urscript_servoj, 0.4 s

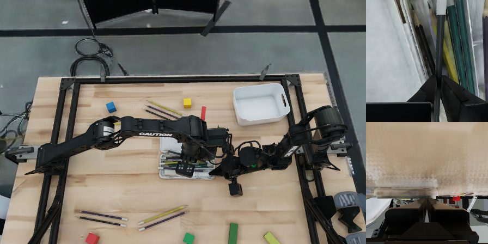R joints 5 106 14 63 1 0, -35 -108 21, -8 87 -49, -100 -9 0, 0. L joints 4 146 130 -74 -1 21, 30 -28 29, 0 1 -100, -96 29 0, 5. Camera -302 -3 1035, 42 0 -91, -2 -100 -1
servoj([0.0936, 1.8498, 0.2391, 1.0924, 0.0116, 0.0000]) # right
rq_move(255) # right
servoj([0.0686, 2.5446, 2.2628, -1.2937, -0.0157, 0.3697]) # left
rq_move(238) # left

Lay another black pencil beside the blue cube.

servoj([0.0949, 1.8270, 0.2451, 1.0306, 0.0138, 0.0021]) # right
servoj([0.0781, 2.4928, 2.2699, -1.3321, -0.0135, 0.3775]) # left
rq_move(255) # left
